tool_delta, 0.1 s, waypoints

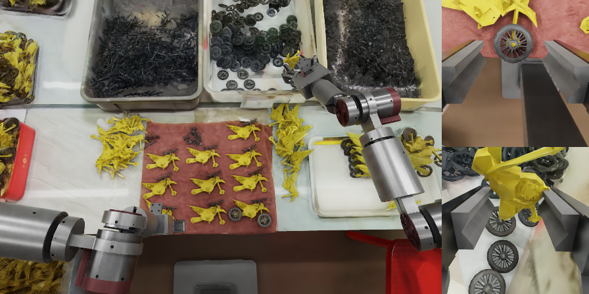R 233 743 518, -9 62 78, 86 -34 37, 40. L -153 778 17, -2 100 -1, 100 2 4, 51. Camera 820, 0 95 31, 100 0 0

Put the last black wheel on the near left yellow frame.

R500501500500500500489 L501501483499500499501
